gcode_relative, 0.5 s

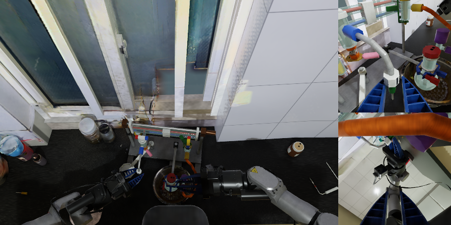R 269 -49 265, 4 98 -20, -68 -12 -72, 18. L 341 117 175, 54 -80 -25, -83 -55 -4, 23. Camera 45 -24 1316, 45 1 -89, -1 -100 -2

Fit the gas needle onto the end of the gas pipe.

T1 G91 G1 X0.0 Y0.0 Z0.0 A0.0 B0.0 C0.0 S18.4
T2 G91 G1 X2.3 Y1.2 Z-0.6 A0.4 B-0.7 C-15.0 S23.8
